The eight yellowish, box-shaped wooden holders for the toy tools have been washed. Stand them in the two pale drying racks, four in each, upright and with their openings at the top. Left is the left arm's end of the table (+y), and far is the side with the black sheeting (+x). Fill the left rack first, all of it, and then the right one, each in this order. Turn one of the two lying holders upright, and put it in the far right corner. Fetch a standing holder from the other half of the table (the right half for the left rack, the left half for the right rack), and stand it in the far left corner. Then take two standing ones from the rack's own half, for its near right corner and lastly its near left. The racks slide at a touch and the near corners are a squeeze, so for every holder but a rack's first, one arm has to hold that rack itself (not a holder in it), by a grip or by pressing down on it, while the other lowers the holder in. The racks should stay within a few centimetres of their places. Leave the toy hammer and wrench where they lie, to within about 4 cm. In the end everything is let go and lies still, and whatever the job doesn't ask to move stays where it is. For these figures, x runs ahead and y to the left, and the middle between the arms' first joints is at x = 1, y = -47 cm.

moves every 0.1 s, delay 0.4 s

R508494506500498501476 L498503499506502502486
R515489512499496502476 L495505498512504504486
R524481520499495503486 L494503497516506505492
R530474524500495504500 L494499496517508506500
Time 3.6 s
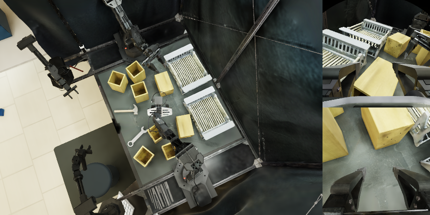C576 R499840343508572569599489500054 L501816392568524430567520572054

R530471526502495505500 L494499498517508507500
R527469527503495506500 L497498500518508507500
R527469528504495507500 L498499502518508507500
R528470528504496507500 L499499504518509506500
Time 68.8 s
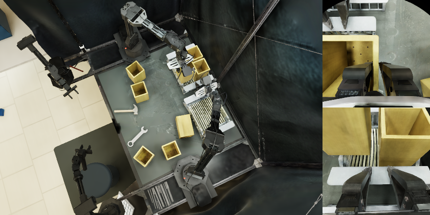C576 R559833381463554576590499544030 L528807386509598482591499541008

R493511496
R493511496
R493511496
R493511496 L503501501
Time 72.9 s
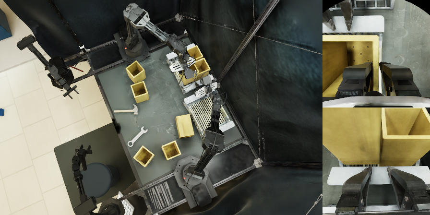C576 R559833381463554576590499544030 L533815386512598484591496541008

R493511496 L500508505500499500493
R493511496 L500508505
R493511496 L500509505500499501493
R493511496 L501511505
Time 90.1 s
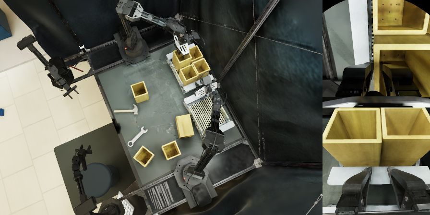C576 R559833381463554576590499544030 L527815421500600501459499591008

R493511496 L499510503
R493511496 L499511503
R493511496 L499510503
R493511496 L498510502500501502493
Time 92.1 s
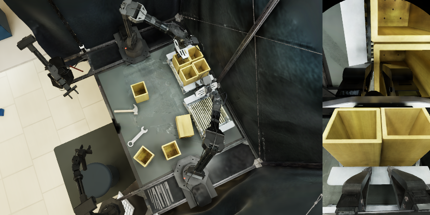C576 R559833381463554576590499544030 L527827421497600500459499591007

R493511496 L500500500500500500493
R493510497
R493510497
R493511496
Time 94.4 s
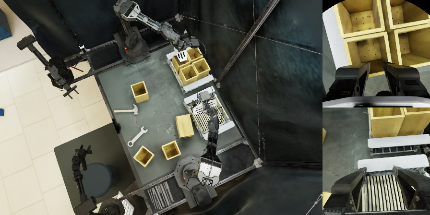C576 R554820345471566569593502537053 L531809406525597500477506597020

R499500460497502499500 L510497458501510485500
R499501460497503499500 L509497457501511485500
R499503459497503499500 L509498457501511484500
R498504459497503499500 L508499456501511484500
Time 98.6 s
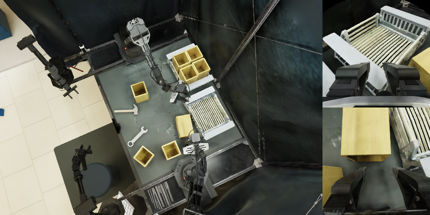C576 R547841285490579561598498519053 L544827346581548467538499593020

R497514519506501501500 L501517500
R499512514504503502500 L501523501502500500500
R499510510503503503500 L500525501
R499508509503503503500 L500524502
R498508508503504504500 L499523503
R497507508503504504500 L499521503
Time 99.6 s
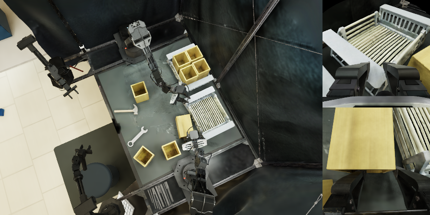C576 R546849293489574567598495521053 L544831345582546466538501593020

R499498503502501502500 L500517503
R499496502 L499517504503500501500
R499496502502500500460 L499516504503500502500
R500496502502500500460 L498517504503500502500
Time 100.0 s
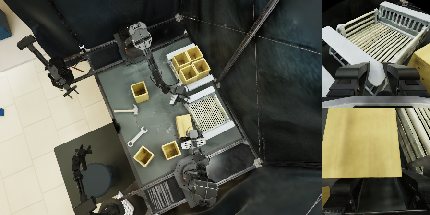C576 R545853296488572568598499519053 L544834345582546466538501593020

R500497501502500500460 L499516504503499502500
R499498501502499500480 L499516505503499502500
R500498501501500500493 L499515505503499502500
R500500500500500500494 L498515504502500503500
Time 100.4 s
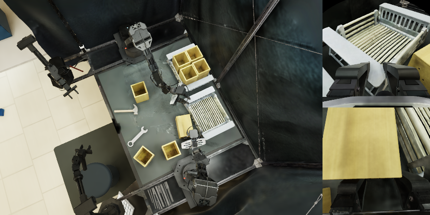C576 R545853296488572569598499518030 L544834345583545466538500592020

R500500500500500500494 L499515504502500503500
L499516504503499502500
R500492500 L498516504503500502500
R500485500 L499515505502499502500
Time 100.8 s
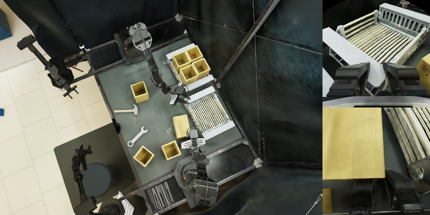C576 R545852297487570570598499519007 L544834345583544466538500593020

R501477504 L499515505502499503500
R501475508 L499515504503499503500
R501479510502498497494 L499514504503500503500
R501481509502497496494 L499515505503500503500
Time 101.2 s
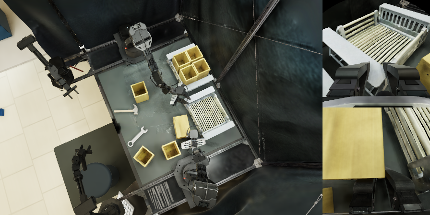C576 R545851296487571569598500518007 L544834345583544466538500592020

R501482508502497497494 L498516505502500503500
R501482508502498497494 L499515505502499502500
R501484508502498497494 L499514505502499502500
R502485509503498497494 L499515505503499503500
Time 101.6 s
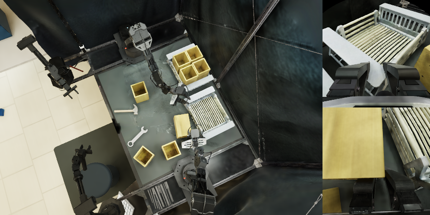C576 R545845296488571569599501516007 L544834345583544466538500593020

R501485509503498498494 L498515504502500503500
R501484509 L498515505502499503500
R501485508 L498515505502499503500
R502488508 L499515505502499503500
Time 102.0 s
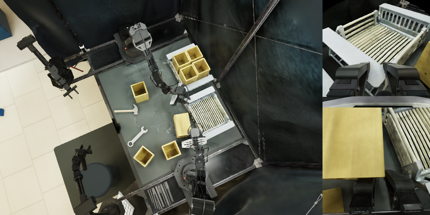C576 R545841297488571569598500517007 L545834345583544466538500592020

R502491508 L498515505503499503500
R502492508 L499515505502499503500
R502492508 L498515505502499503500
R502491508 L498515505502499503500
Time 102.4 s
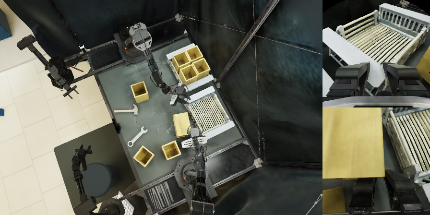C576 R544839297487571569598499519007 L545834345583544466538500592020

R502492508 L499514505502499502500
R501495505 L499515504502500502500
R501497503 L498515504502500503500
R500499502 L498515505503500503500
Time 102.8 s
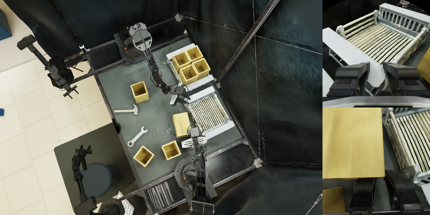C576 R544838297487571569598499520007 L545834345583544466538500592020

L499515505503499503500
L499515505502499503500
L498515505502499503500
L498515505502499503500
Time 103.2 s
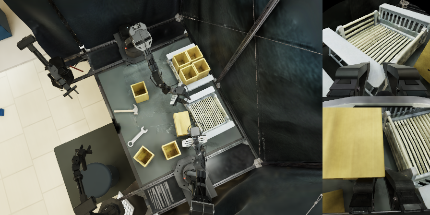C576 R545837299488570571598499519007 L545834345583544466538500592020

R501490503499495497494 L498515505502499503500
R502479507498489495494 L498515505502499503500
R506471508496485491494 L498515505502499503500
R510466508496484489494 L498515505502499503500
R512467509495484487494 L498515505502499503500
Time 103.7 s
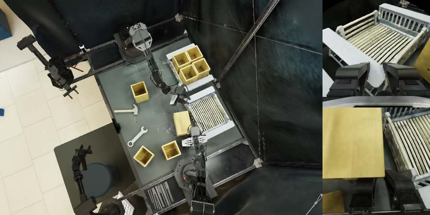C576 R544836300487570570598498520007 L545834345583544466538499592020

R514470510494484486494 L498515505502499503500
R516474511493485485494 L498515505502499503500
R517475512493486485494 L498515505502499503500
R518476513493486484494 L498515505502499503500
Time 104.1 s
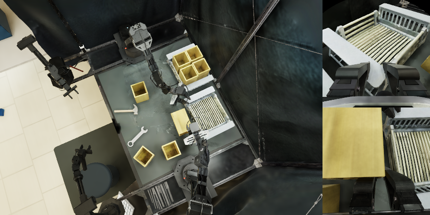C576 R546827302482574565592489538007 L545834345583544466538499592020

R518477513493487484494 L498515505502499503500
R517478512492487484494 L498515505502499503500
R516477513493486483494 L498515505502499503500
R517478512493486483494 L498515505502499503500
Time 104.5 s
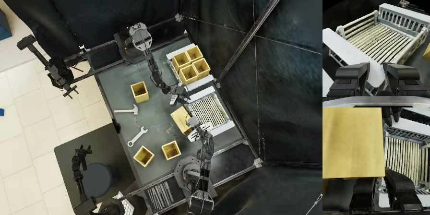C576 R550817307485582555580477555007 L545834345583544466538499592020

R517478512493486483494 L498515505502499503500
R517478511493486484494 L498515505502499503500
R517479510493487484494 L498515505502499503500
R518479510493487483494 L498515505502499503500
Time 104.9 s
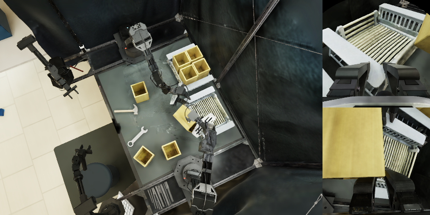C576 R556810311494589546564469570007 L545834345583544466538499592020

R518479510493487483494 L498515505502499503500
R518481510493487483494 L498515505502499503500
R519482510493487483494 L498515505502499503500
R519485510493487483494 L498515505502499503500
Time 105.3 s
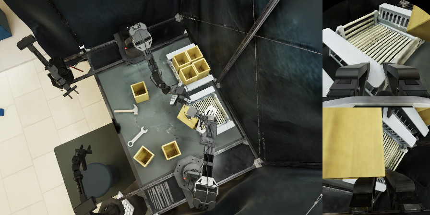C576 R562803315505593537544465582007 L545834345583544466538499592020

R519488510493487483494 L498515505502499503500
R519491510493487482494 L498515505502499503500
R520493511494487482494 L498515505502499503500
R520495511494488482494 L498515505502499503500
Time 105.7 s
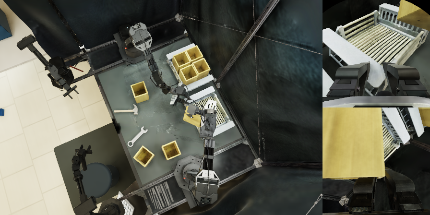C576 R568797319518593530523466591007 L545834345583544466538499592020

R521496511494488482494 L498515505502499503500
R521497511494487482494 L498515505502499503500
R521498512494487482494 L498515505502499503500
R522500512494487481494 L498515505502499503500
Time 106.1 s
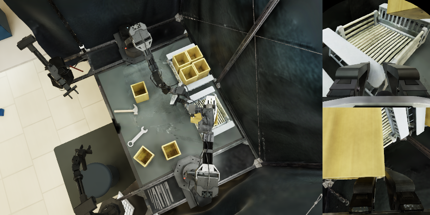C576 R574796323532591526501472596007 L545834345583544466538499592020

R520502512494487482494 L498515505502499503500
R514501507496491487494 L499514504502499503500
R512504503496493489494 L498515505502499503500
R511505502496493490494 L498514505502499503500
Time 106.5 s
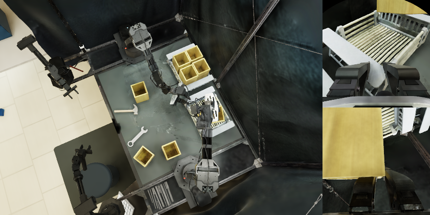C576 R581796329548584525479483596007 L545834345583544466538499592020

R510506502496493490494 L498515505502499503500
R510505501496494491494 L498515505502499503500
R509504500496495492494 L498515505502499503500
R509504499496495493494 L498515505502499503500
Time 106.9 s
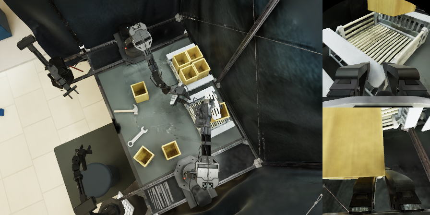C576 R585798332555579527469489595007 L545834345583544466538499592020

R509503500497495493494 L498515505502499503500
R509503499497495493494 L498515505502499503500
R508501497498497494494 L498514505502499503500
R506500495498499496494 L498515505502499503500
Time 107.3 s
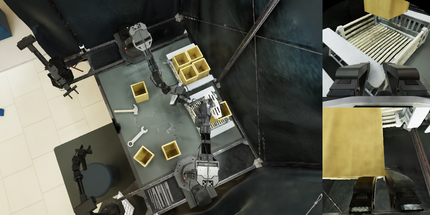C576 R588800334560575528463495593007 L545834345583544466538499592020

R505498495499500497494 L498514505502499503500
R504498495 L499514504502499503500
R504498495 L498515505502499503500
R504498495 L498515505502499503500
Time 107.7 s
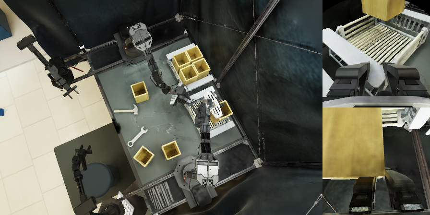C576 R589801335562573530458498591007 L545834345583544466538499592020

R504497496 L498515505502499503500
R502497497 L498515505502499503500
R502497498 L498515505502499503500
R501496499 L498515505502499503500
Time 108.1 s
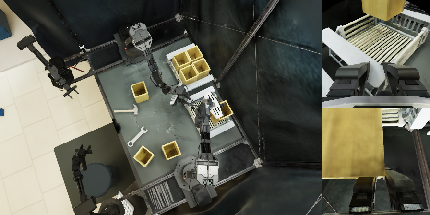C576 R589802335563572529458500591007 L545834345583544466538499592020

R501497499 L498515505502499503500
R501498499 L498515505502499503500
L498515505502499503500
L498515505502499503500
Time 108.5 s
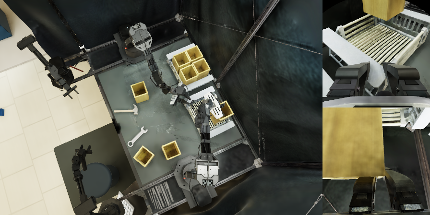C576 R590802334563572529458501591007 L545834345583544466538499592020

L499513504502499503500
L498515505502499503500
L498515505502499503500
L498515505502499503500
R503509498 L498514504502499503500
R507517497 L498515505502499503500
R509526497 L498515505502499503500
R508533498 L498515505502499503500
R504526499 L498515505502499503500
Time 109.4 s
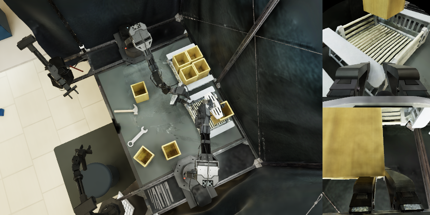C576 R590801334564572529458500591007 L545834345583544466538499592020

R502526501 L498514504502499503500
R501526502 L498515505502499503500
R501525502 L498515505502499503500
R501523501 L498515505502499503500
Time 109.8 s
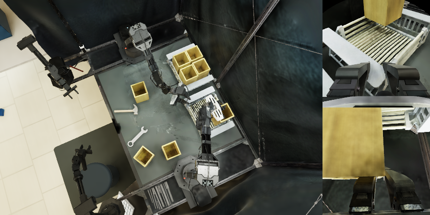C576 R593808332564571530459499591007 L545834345583544466538500592020

R502521502 L498514504502499503500
R502518502 L498514504502499503500
R501515501 L498515505502499503500
R501513501 L498515505502499503500
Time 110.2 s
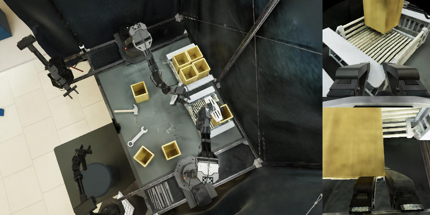C576 R593815333564571530459499591007 L545834345583544466538500592020

R501513501 L498514504502499503500
R502514501 L498515505502499503500
R502512501 L498515505502499503500
R502511500 L498515505502499503500
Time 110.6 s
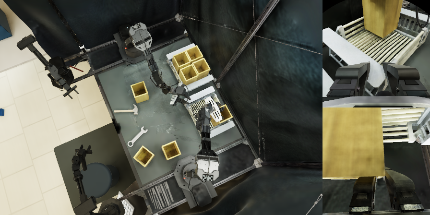C576 R594819333564571530458499591007 L545834345583544466538500592020

R501509500 L498515505502500503500
R501509500 L498515505502500503500
R501508500 L498514504502499503500
R501507500 L499515505502499503500
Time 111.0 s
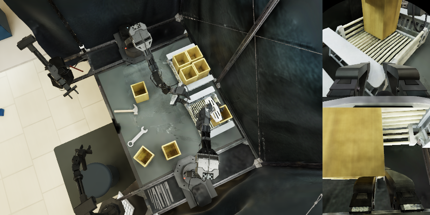C576 R594821333564571530458499591007 L545834345583544466538500592020

R501505500 L498514504502499503500
R501505500 L498515505502499503500
R500505500 L498515504502499503500
R501504500 L498514504502499503500
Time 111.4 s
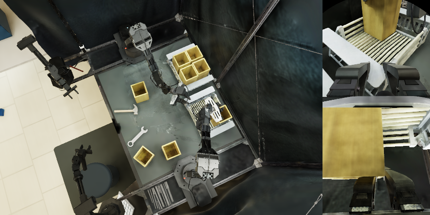C576 R594822334564571530458499591007 L545834345583544466538500592020

R501503499 L498515505502499503500
R501503499 L498515505502499503500
R501503499 L498514504502499503500
R501503499 L497515504502500503500
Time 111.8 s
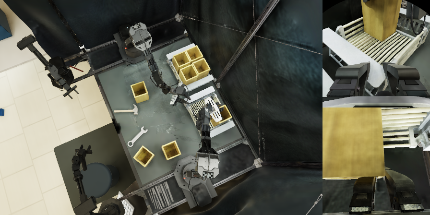C576 R594823334564571530458500591007 L545834345583544466538500592020

R501502499 L498515505502499503500
R501502499 L498514504502500503500
R501502499 L498515505502500503500
R501502499499500500514 L498515505502499503500
R501501499499500500512 L498514505502499503500
R501501498499500500509 L498514505502499503500
R498499500 L498515505502499503500
R497487502501499500508 L498514505502499503500
R497476501500500500508 L498514505502499503500
R495466502503503502505 L497515504502499503500
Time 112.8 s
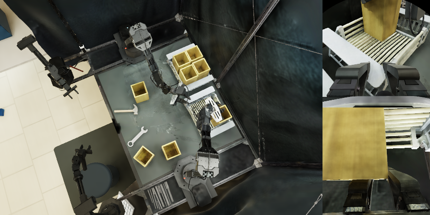C576 R595824333564571529458501591018 L545834345583544466538500592020

R493461502505506504500 L498514505502499503500
R481463501507509508514 L498514505502499503500
R471467499508512510514 L498515505502499503500
R462473498508512511508 L498514505502499503500
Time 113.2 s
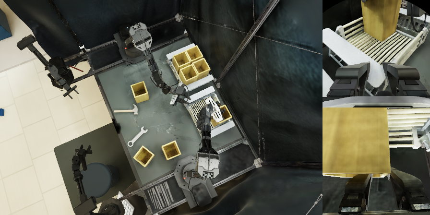C576 R595821332564572527459503591025 L545834345583544466538500592020

R458478497508513511500 L498515505502499503500
R456482495508512511500 L498515505502499503500
R455484495508511510500 L498514505502499503500
R456485495507511510500 L498515505502499503500
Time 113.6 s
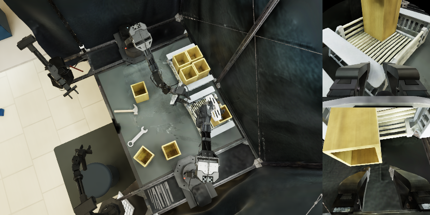C576 R590812331560577523471495595039 L545834345583544466538500592020

R456486496507510509500 L498515505502499503500
R455487495507510509500 L498514504502499503500
R455488495507510510500 L498515505502499503500
R454488496507510510500 L498514504502499503500
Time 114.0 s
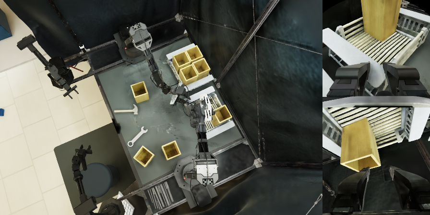C576 R576809329553583519487486598039 L545834345583544466538500592020

R455489497506510510500 L498515505502499503500
R454490497506510510500 L498515505502499503500
R454491498506510510500 L498515505502499503500
R453493499506510510500 L498515505502499503500
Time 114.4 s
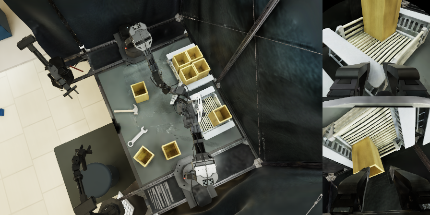C576 R561807327546587517502480598039 L545834345583544466538500592020

R453495500505510510500 L498515505502499503500
R453496502505510510500 L498514504502499503500
R453497504505510510500 L498515505502499503500
R453497507505510510500 L498515505502499503500
